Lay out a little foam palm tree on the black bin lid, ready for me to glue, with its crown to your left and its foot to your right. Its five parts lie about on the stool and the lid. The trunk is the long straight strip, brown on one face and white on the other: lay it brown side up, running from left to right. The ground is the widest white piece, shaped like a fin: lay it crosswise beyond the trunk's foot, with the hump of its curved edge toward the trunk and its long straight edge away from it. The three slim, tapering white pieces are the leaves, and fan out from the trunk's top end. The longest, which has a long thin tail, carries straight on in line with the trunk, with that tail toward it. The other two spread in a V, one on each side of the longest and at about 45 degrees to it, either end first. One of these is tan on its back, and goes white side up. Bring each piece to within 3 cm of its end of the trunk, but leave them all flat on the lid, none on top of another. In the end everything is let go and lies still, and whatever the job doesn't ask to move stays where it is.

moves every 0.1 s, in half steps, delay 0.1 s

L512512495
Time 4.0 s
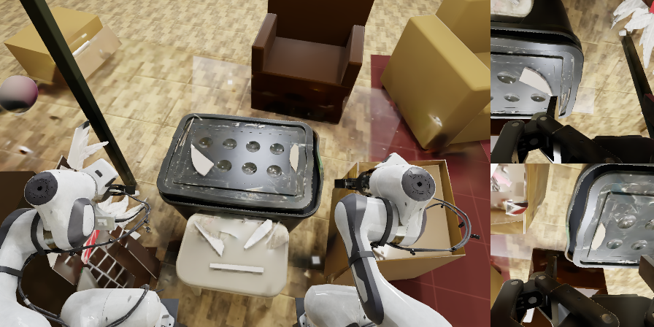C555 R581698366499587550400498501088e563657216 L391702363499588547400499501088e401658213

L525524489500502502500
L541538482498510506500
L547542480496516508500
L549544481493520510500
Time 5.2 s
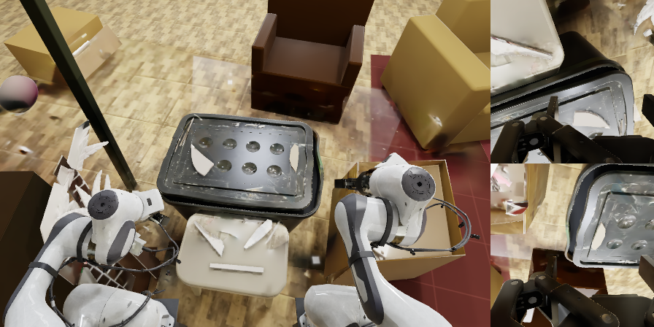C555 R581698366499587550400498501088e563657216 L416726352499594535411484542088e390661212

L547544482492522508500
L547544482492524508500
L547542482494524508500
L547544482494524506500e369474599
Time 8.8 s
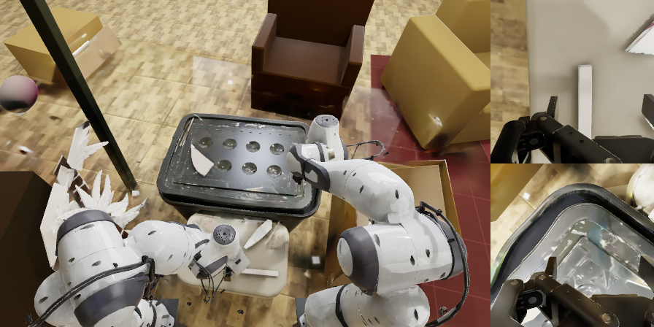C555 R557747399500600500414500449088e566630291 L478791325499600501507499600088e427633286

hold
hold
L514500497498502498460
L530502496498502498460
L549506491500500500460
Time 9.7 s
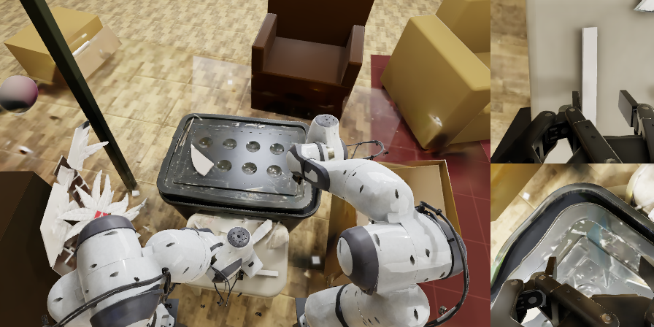C555 R557747399500600499414500449088e566630291 L491792323500600500508500600043e436636283

L551514491
L532510494
L520516495
L514522497
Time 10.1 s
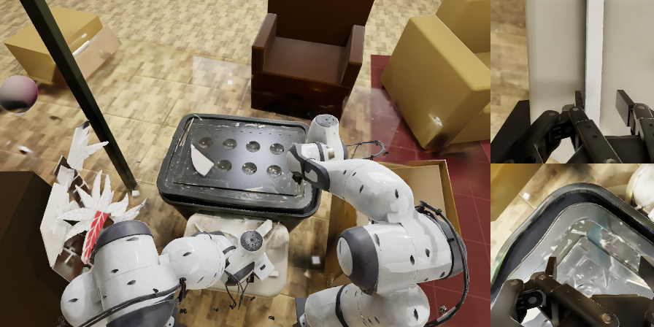C555 R557747399500600499414500449088e566630291 L500794321500600500508500600040e442639281

L518526497
L516522497
L508510498
L502510500
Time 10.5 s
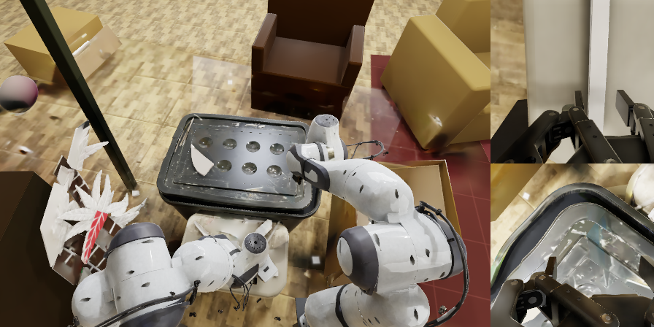C555 R557747399500600499414500449088e566630291 L502798321500600500508500600040e447641281

L502512500
L502518498
L502518500
L502514500
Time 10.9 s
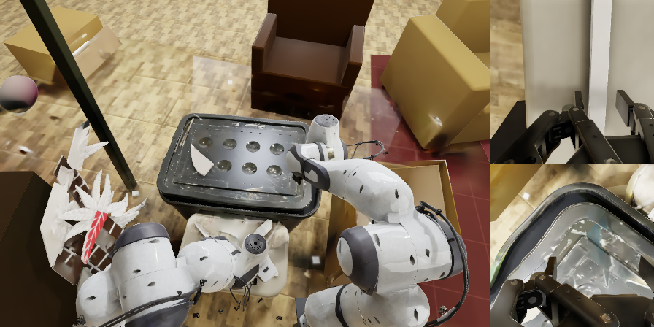C555 R557747399500600499414500449088e566630291 L502800321500600500508500600040e449643282

L502508500498502500460
L502506500500502500460
L502504500500500500463
L502504498500500500473
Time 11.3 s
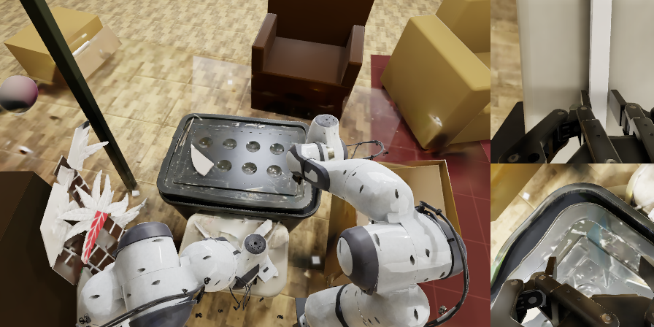C555 R557747399500600499414500449088e566630291 L502802321500600500508500600023e450643283

L502502498500500500482
L502502498500500500485
L500502500500500500485
L500502500500498500485
hold
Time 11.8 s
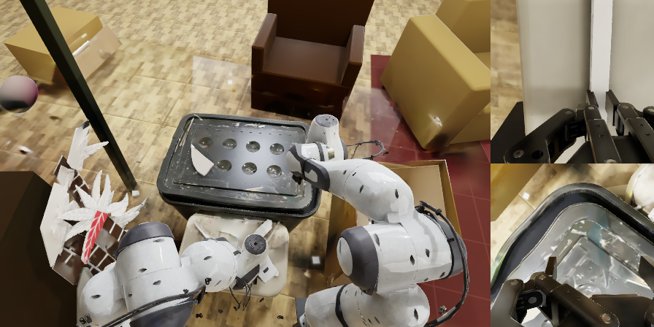C555 R557747399500600499414500449088e566630291 L503802321500600500508500600015e450644282

hold
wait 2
L500476500
L500450500
L494428506498500498490
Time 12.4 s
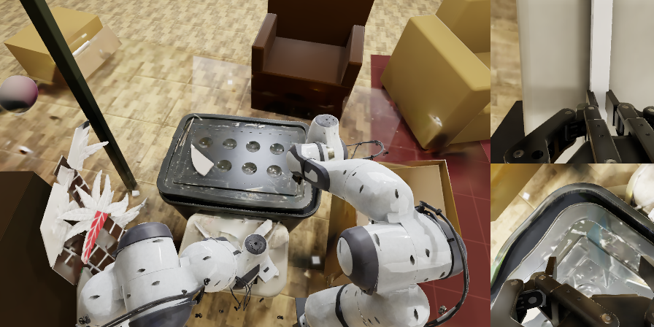C555 R557747399500600499414500449088e566630291 L503799321500600500508500600015e448642282

L487426511
L487452513500498498490
L493462510501490488490
L493468514499482476490
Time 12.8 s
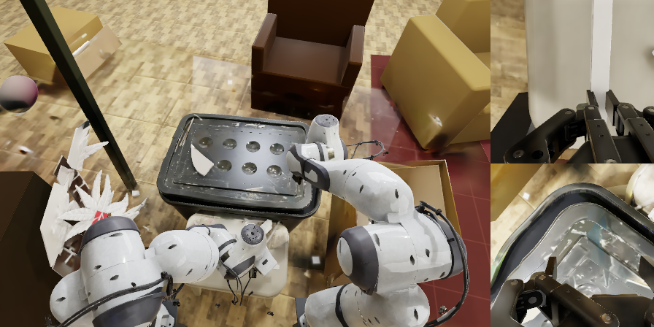C555 R557747399500600499414500449088e566630291 L503786324505600500504500600015e434635283

R489502487502500506500 L487464519498478468490
R477504475501500510500 L485464519496480468490
R468504460501500524500 L491470518494480470490
R464504458500500534500 L493472518494480470490
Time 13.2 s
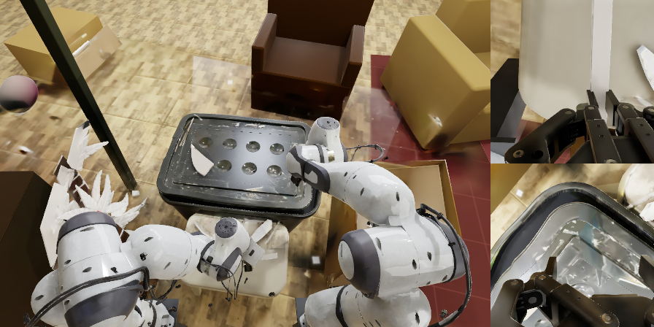C555 R554747396494600499414495449088e567630289 L500780328525597501489502599015e425632284

R464504460502500540500 L493472524492480468490
R464506460502500538500 L493470524492480468490
R460504460500500538500 L493470528490482465490
R464504460500500538500 L491472528490482467490
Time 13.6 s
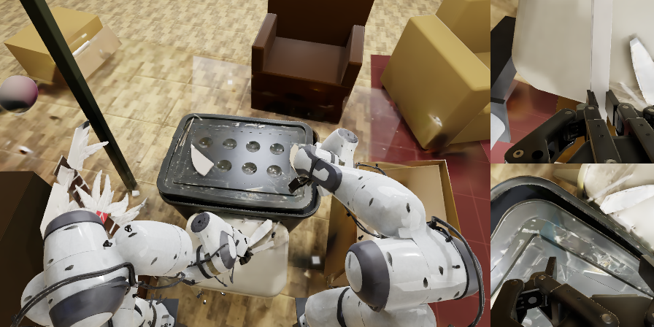C555 R546748388467594499419471450088e569629283 L499774333545589501475512596015e419631285

R464504460500500538500 L491474528488484467490
R464504460502502538500 L493472526488484467490
R462502460502502538500 L489472527488484467490
R464502460502500538500 L489472525486484467490
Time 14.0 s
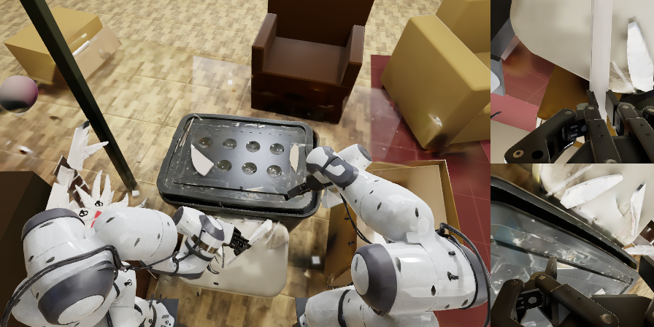C555 R538749379442581499429449451088e571629281 L497768339565576501467527590015e411630287

R464504460500500538500 L491472526484486469490
R466504462500500538500 L491472528484488469490
R464506462500500538500 L489472525484488469490
R464506462500500538500 L489474525484488467490
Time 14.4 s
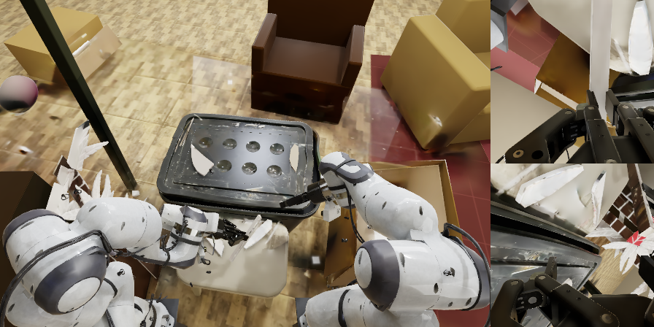C555 R530749371421562499447431451088e572630282 L495763345580560501465545582015e406630289

R464506464500500538500 L489474527482490467490
R464506464500502538500 L491474528482492469490
R462506466500502538500 L491474526482492469490
R462506466500500536500 L489472527480492469490
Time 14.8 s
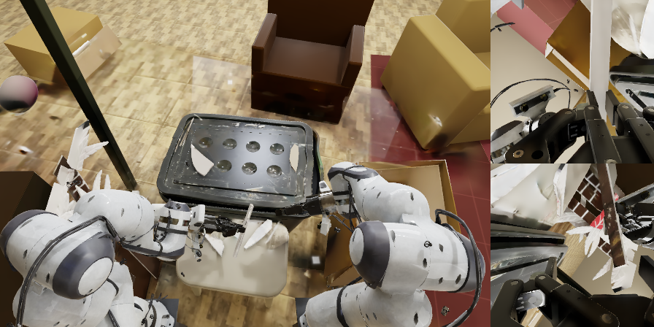C555 R522750363407537499468418452088e572631291 L493757351592540501471563572015e408631292

R460506470500500536500 L489474527480494469490
R457504472500500538500 L490474530480496469490
R457504474500500532500 L491474526480498469490
R461506480501500524500 L491478524483498473490
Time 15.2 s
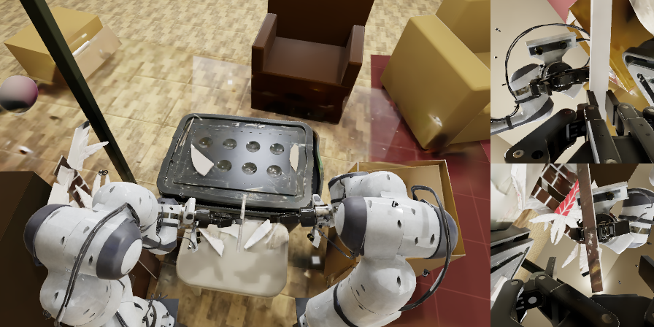C555 R512751356400507499494412452088e568635307 L490751357599516501486580558015e419634299

R467500486501500516500 L493482518487498481490
R472500491500500508500 L495482516491498487490
R476502495 L495482514495500490490
R478500497 L495486512496500492490
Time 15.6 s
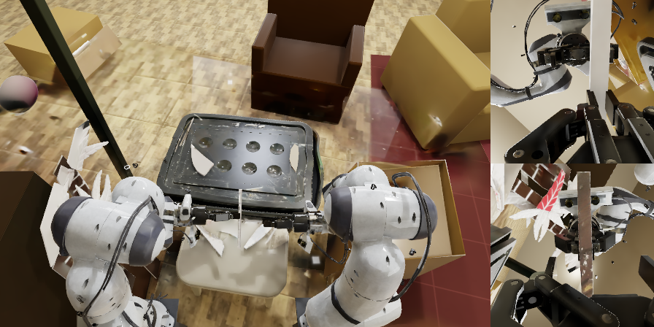C555 R506751354400500499501412452088e566638314 L488748361600506502494585552015e427638305

R482500495 L498492508496502494490
R486500495 L498490506496500494490
R486500495 L496488508496500494490
R484500495 L496490508496500494490
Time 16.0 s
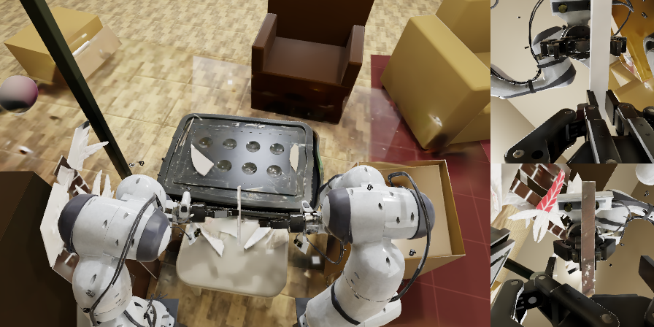C555 R504751354400500499501412452088e564638314 L488747362600503501497586550015e428639307

R484500495 L498490508496500494490
R492500496 L500494504
L500496502
hold
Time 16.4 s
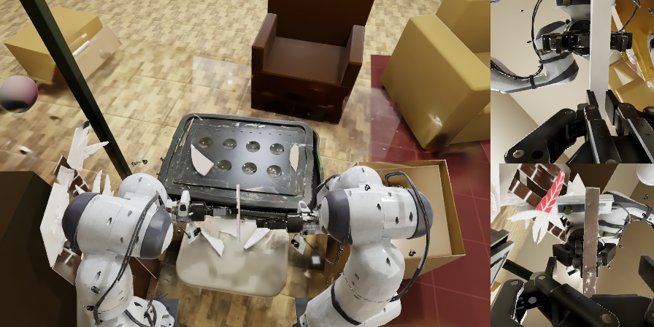C555 R501751353400500499501412452088e564638314 L488746364600500501499587548015e429640308

hold
hold
hold
hold
R484500499500500500460
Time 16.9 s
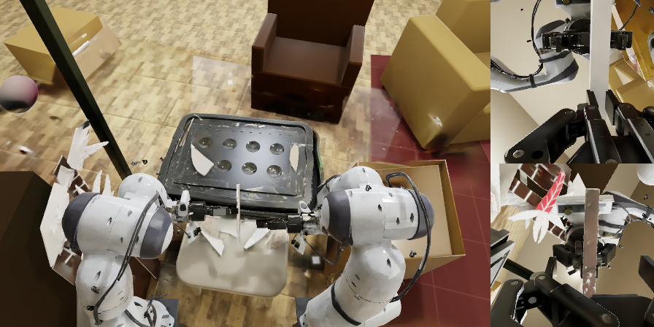C555 R501751353400500499500412452088e564638313 L487745364600500501500587548015e429640308

R470500500500500500460
R456500502500502500460
R456500502500502500467
R464500500500502500477
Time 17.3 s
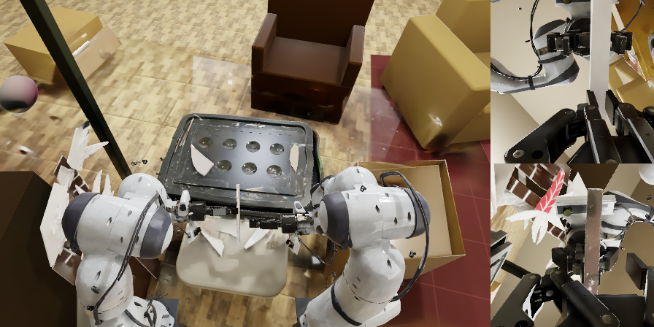C555 R495751353400500499500412452060e562638313 L487745364600500501500587548015e429640308

R482500501500502500486
R486500501
R484500501
R478500499
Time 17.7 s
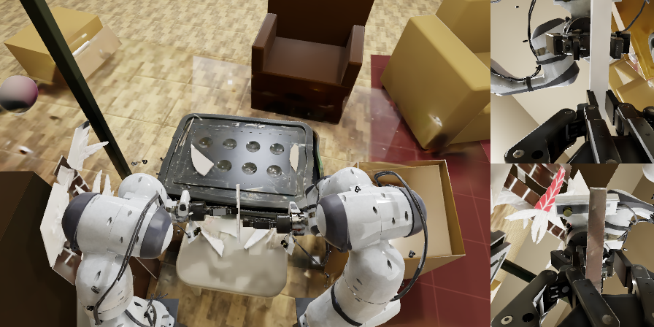C555 R491751353400500500500412452042e560638313 L487745364600500501500587548015e429640308

R482502501
R486500501
R486500501
R484500501
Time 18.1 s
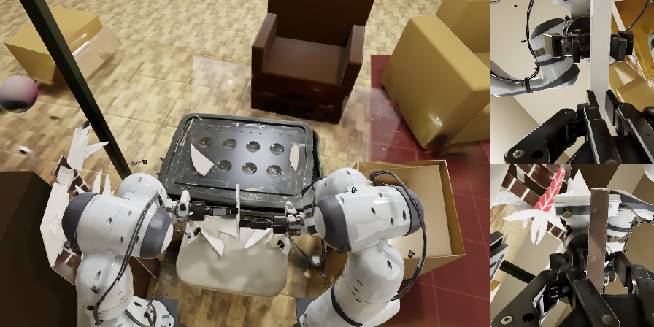C555 R488751353400500500500412452042e559638312 L487745364600500501500587548015e429640308

R488500501500500498460
R494500502500500498460
R498500502500500500461
R498502500498500500471
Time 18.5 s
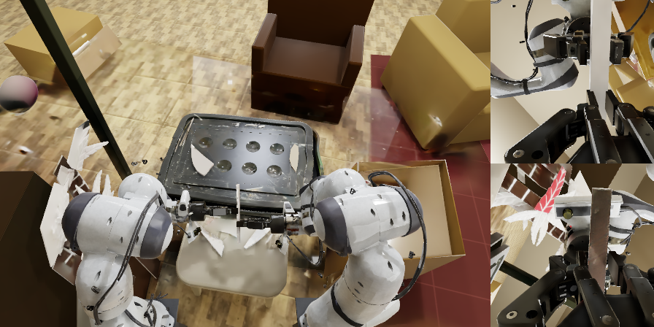C555 R486751353400501500499412452019e559638312 L487745364600499501500588548015e429640308

R498502500498500500481
R498500500500500500484
R498500500500500500484
R498500500500500500484 L500500500500500500531
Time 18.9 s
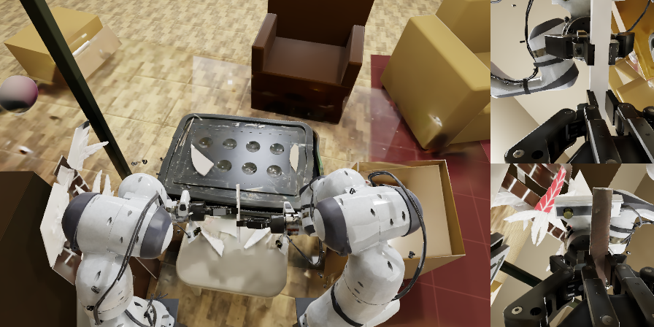C555 R486751353400501500499412452016e558638312 L487745364600499501500588548015e429640308

L500500500500500500531
L500500500500500500531
L500500498500500502521
R516502507 L482502499500500502512
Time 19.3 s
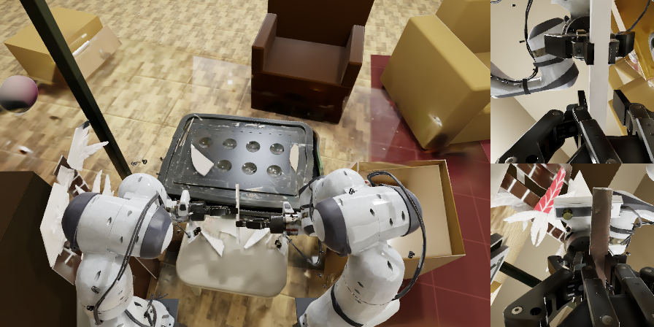C555 R485751353400501500499412452016e558638312 L487745364600500501500588548039e429640308

R527504511 L464500500
R528510530502498496490 L451504509
R520514543504498494490 L453508518500500502500
R509516553511498485490 L467512522499496518500
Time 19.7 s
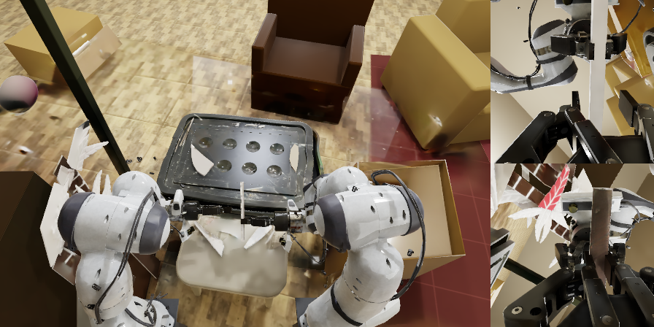C555 R490752358400502501498413451016e560638313 L480746365600501502498588548046e426639308

R507518548513498477490 L475510523498492530500
R506514546515496473490 L485502517498490536540
R504512546515496473490 L485506511498490536540
R503516548515496473490 L487510511498488538538
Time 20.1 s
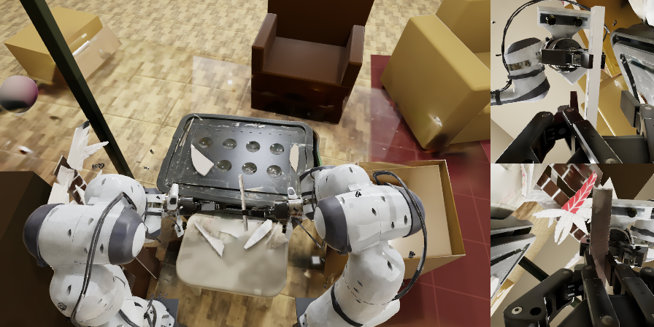C555 R492756370402521500483421441016e559637311 L475749371596525509474584547059e411634298

R503516548513496475490 L489506511498488536529
R501514548513494475490 L489506511498488536520
R501516548513494473490 L491510516498490536511
R501516548513492473490 L491512518496488536500
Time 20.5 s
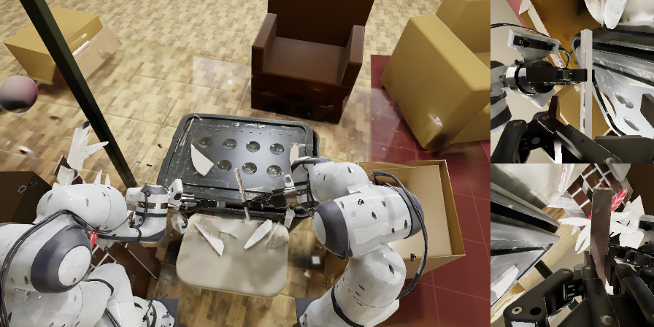C555 R492760379407537500472431433016e558637310 L472750374587547516451575544087e395631289

R499516548513492473490 L489512517496488536500
R503518550513492475490 L489510519498488538500
R503520550513492473490 L489508519498488536500
R503518550511490473490 L487510523498488536500
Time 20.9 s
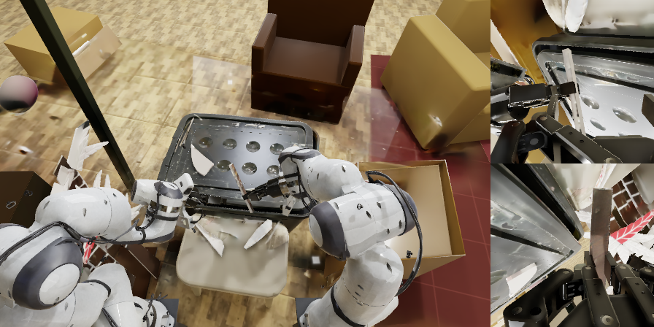C555 R493763389416555500464445425016e555638311 L470752378569568523429560537088e395631286

R501516550511490473490 L485516525496488536500
R501516550511490475490 L484516529496486536500
R503518550511490475490 L484516531496486536500
R503516550509488472490 L482516535496486536500
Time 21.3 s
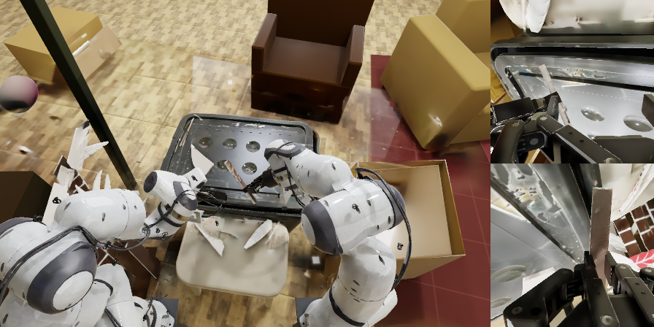C555 R493767399428570500461460417016e552640314 L467755384547584527413539529088e402630287

R503516552509488472490 L480518539496484536500
R503516552509488472490 L480518541498486530500
R504510530505492484490 L484514529499490522500
R504510530505492484490 L482518535499488524500
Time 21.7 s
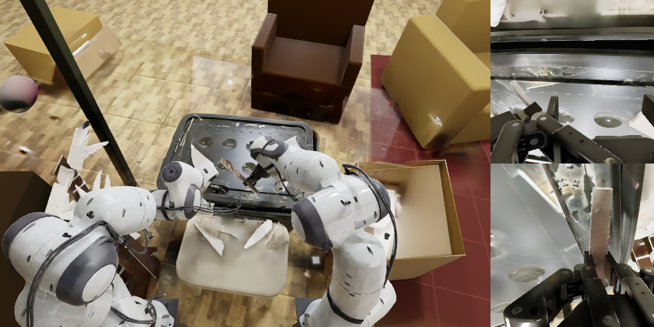C555 R493771410443583500462474411016e547644319 L463759392523593530404518520088e411631291

R508512540507488478490 L478522545497484526500
R503514556507486472490 L471526561498482530500
R499518554505486472490 L473526563499484524500
R507516552505488472490 L473524559499482518500
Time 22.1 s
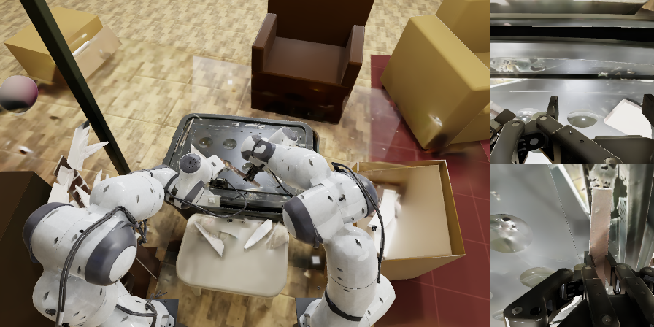C555 R494773418456590499467483407016e543648322 L459763401505595530401502510088e416633298

R507514552505486472490 L471526561499482514500
R503514552505486474490 L475526561501484514500
R503516552503486474490 L477526559501484510500
R505516550503484472490 L473524559502482508500
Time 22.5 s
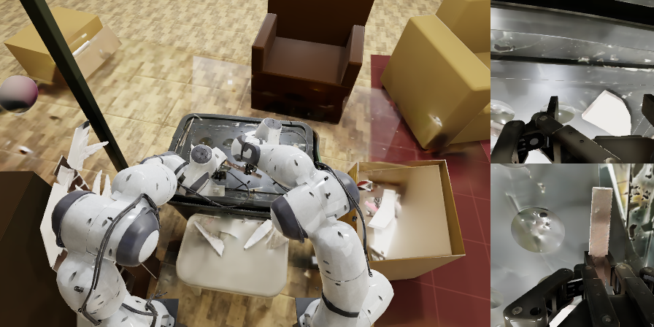C555 R495777428474597500475493404016e536655327 L453768413492595530400493498088e424638307

R505518550501484472490 L473524561502480504500
R505520550501486472490 L475524561502478502500
R507526550501488476490 L475526559502478500500
R503526548501490480490 L473526559502476498500
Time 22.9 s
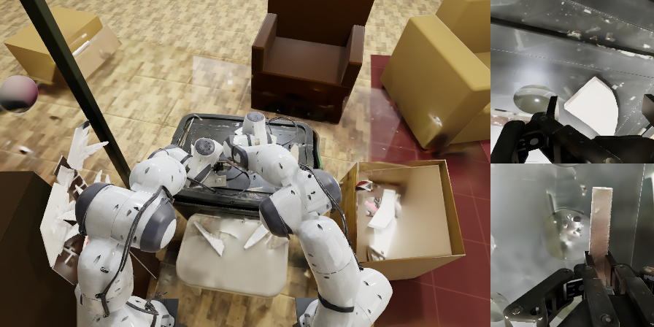C555 R496782438493600499485498401016e530665333 L448773425486594530402491482088e430645316

R502536536501494490490 L475526561504474496500
R503542528 L477526561504472496500
R503526514 L488514535502484498500
R500516508 L488512529502484498500
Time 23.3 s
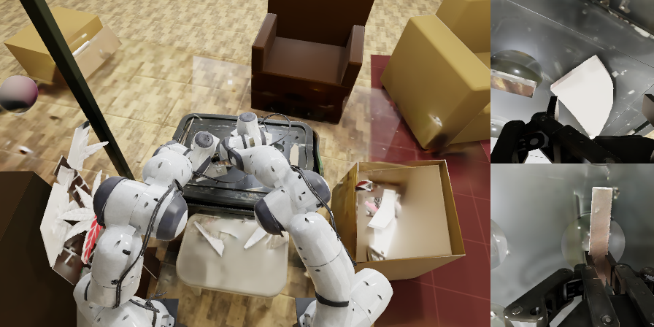C555 R497790444500600500489500401016e527675338 L443778437483594530407494465088e434652324

R496510502 L484512529504478494500
R500518500 L480518539504478496500
R502512504 L491512524502488498500
R500502504500500500516 L495506516500494500500
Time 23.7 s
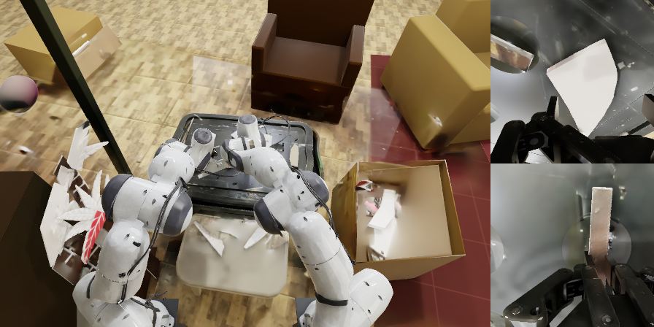C555 R497793444500600500489500401016e527678339 L440781443482594530412498453088e435657328

R500496502500500500516 L491506514500494500500
R500498502500500500516 L489510519500494498500
R502500502500500500508 L493508518500494498500e493512516
L495506514
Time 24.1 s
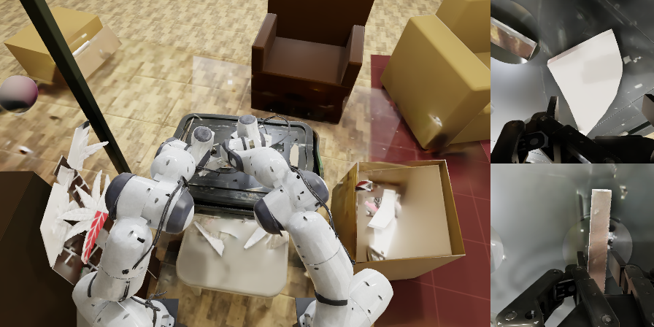C555 R496793444500600499489499401032e527678340 L439782447482594529414500449088e435659330

L493506514500496500500
L493508514502494500500
L495508512
L496504508
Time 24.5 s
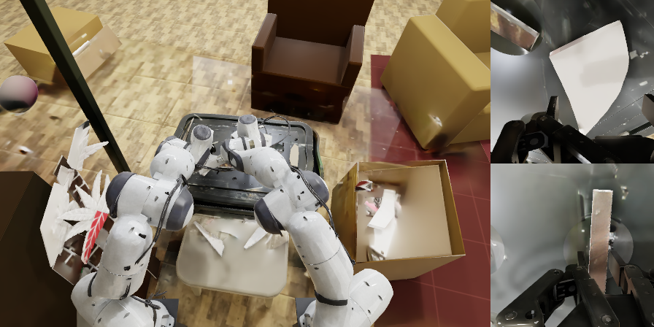C555 R496793444500600499489500401031e527678340 L438783449481594529415500447088e435661332

L496500504
hold
hold
hold
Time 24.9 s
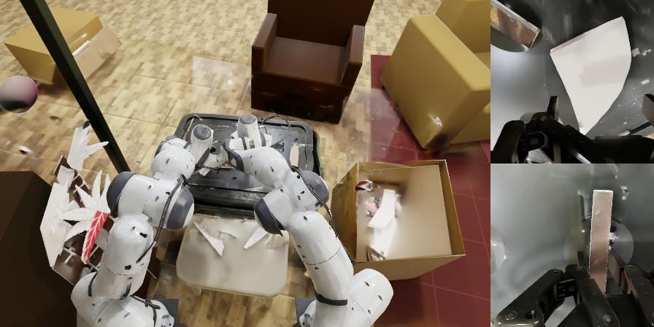C555 R497793445500600499489499401031e527677340 L438783450481594530416500446088e435662333

R504474498 L491504512
R506450496 L485508523
R525434485500500500540 L478516535
R539442476500500500540 L480520535498502498500
R535468478500500500540 L489516527
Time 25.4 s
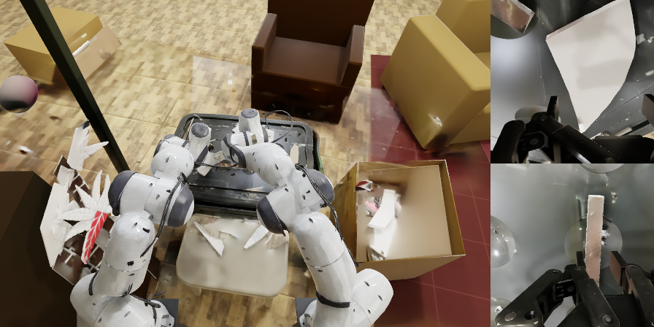C555 R500783444500600499489499401038e529671337 L435785455481594530416500446088e434665336

R535472478500500500540 L493526520
R543470474500498500535 L495540514
R554466469502498500526 L497540510
R544472472502500500517 L498522508
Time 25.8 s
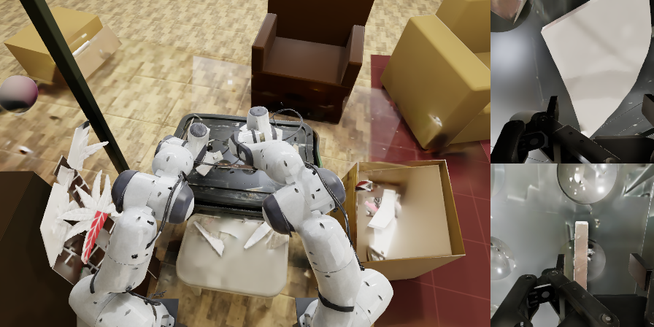C555 R508777439500600499489499401076e533663333 L433791458482594529415500447088e433670340

R533486478500500500507 L502506500
R517494489 L502504498
R517492491 L500504500500502500460
R517490489 L500502502500502500460
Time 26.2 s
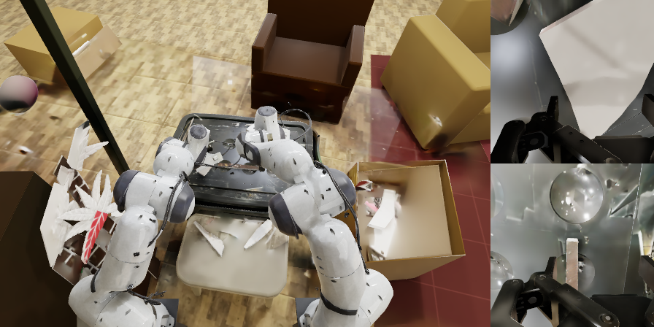C555 R514773436500600499489499401088e536657329 L433793459482594529415500447084e433672341

R521492485 L500502500500500500460
R517492489 L500502500500500500460
R513494491 L500502500500500500460
R512494493 L500502500500500500460
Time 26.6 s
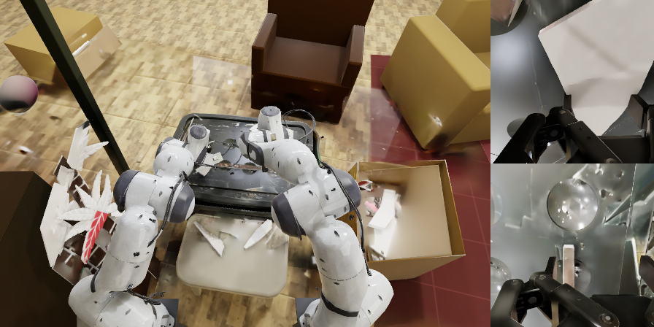C555 R517772434500600499489499401088e538655328 L433793459482594529415500448061e433672341

R513494491 L500502500500500500460
R515494491 L500502500500500500460
R508496492
R504498496
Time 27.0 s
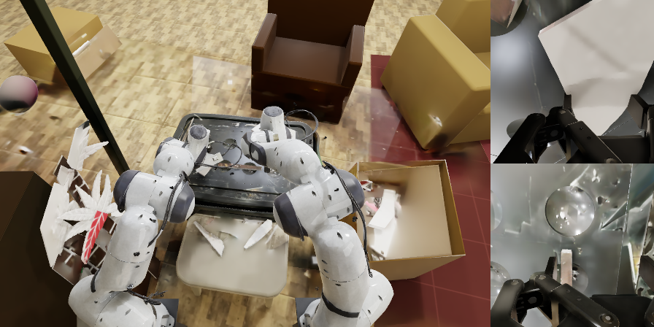C555 R520771433500600499489499401088e539653327 L433794459482594529415500448061e433672341

hold
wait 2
R506498494 L504476500
R513494491 L506452500
R521488487 L528440495498502500490
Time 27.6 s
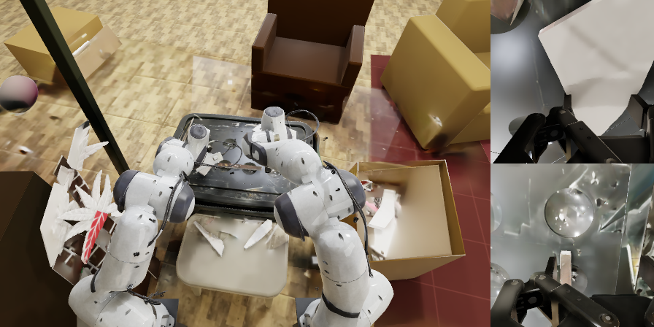C555 R521770432500600499490499401088e540652326 L434790459483594530415501447061e433670340

R525486487 L547450488498506502490
R517492491 L536480492
R515494491 L536490494498510502490
R519492489 L544488496498516502490
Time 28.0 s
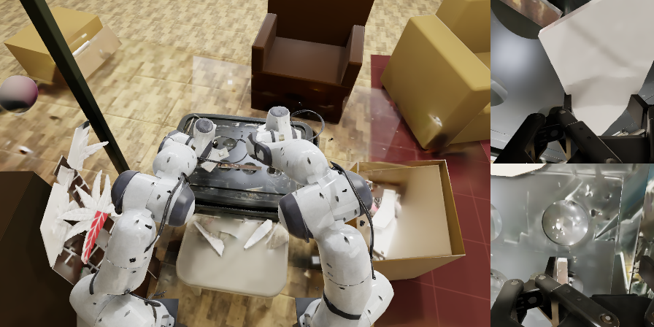C555 R525769430500600499489499401088e542650324 L441783458484594529413500451061e434667337

R527488485500498500500 L570486494498518500490
R527486485 L571490490498518500490
R525488485 L565496491498520500490
R523490485 L562498493498520500490
